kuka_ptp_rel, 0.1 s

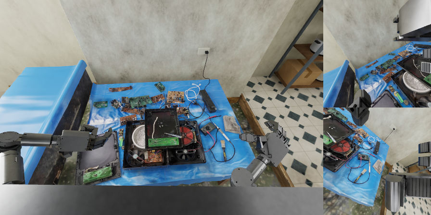R joints -108 90 -132 86 71 96 134, 417 -442 495, 69 20 -69, -21 98 8, 124, tips -61 -29 152, -103 -170 146, -79 -190 142, -6 -90 64. L joints -89 -74 -125 75 -71 -108 4, 443 381 477, 81 32 -48, 33 -94 -7, 128, tips -62 48 147, -94 191 126, -73 218 120, -11 105 32. Torso joints 418. Base. Camera 59 0 1162, 62 1 -78, 1 -100 -1

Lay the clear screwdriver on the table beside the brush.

L: GRIP(127.5)
SET_base({forward 4.8, left 0.6, turn_left -0.05})
